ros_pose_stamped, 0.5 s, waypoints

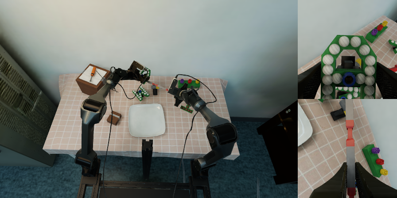R 400 -185 167, 61 12 -79, 75 -39 53, 12. L 534 28 185, 54 -62 -57, -70 -71 10, 79. Camera -190 -1 1019, 54 -1 -84, 1 -100 2
right_pose: {position: {x: 0.4003, y: -0.1850, z: 0.1669}, orientation: {x: 0.779, y: 0.535, z: 0.300, w: 0.131}}
right_gripper: {position: 0.0118}
left_pose: {position: {x: 0.5337, y: 0.0280, z: 0.1850}, orientation: {x: 0.829, y: -0.315, z: 0.408, w: 0.218}}
left_gripper: {position: 0.0785}

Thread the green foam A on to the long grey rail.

right_pose: {position: {x: 0.4004, y: -0.1848, z: 0.1670}, orientation: {x: 0.779, y: 0.534, z: 0.303, w: 0.130}}
right_gripper: {position: 0.0000}
left_pose: {position: {x: 0.5229, y: 0.0231, z: 0.1851}, orientation: {x: 0.857, y: -0.247, z: 0.421, w: 0.168}}
left_gripper: {position: 0.0762}
